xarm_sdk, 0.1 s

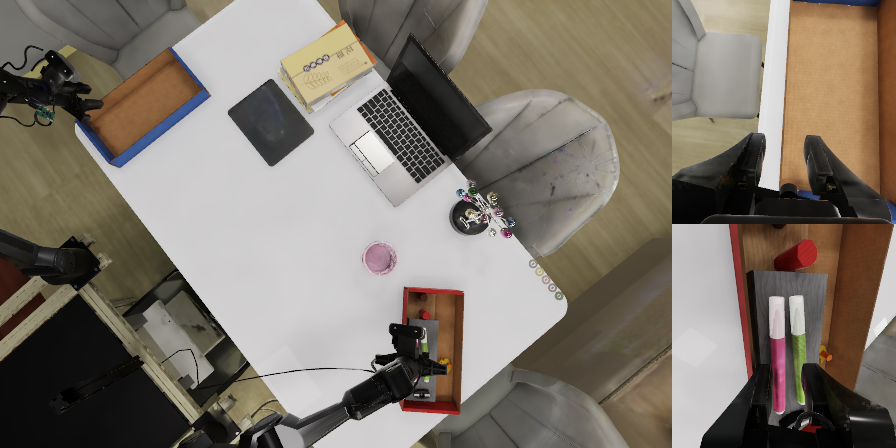R 529 -451 82, 29 -26 -92, 67 -63 38, 23. L 317 572 89, 44 1 -90, 0 -100 -1, 32. Camera 533 -142 1063, 6 7 -100, 77 -64 0
right.set_servo_cartesian([528.9, -450.8, 81.5, 157.4, -0.5, 47.0])
right.set_gripper_position(222)
left.set_servo_cartesian([316.6, 571.8, 88.8, -179.7, -26.3, 0.1])
left.set_gripper_position(307)

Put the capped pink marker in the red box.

right.set_gripper_position(225)
left.set_servo_cartesian([316.6, 571.9, 88.7, -179.6, -26.3, 0.1])
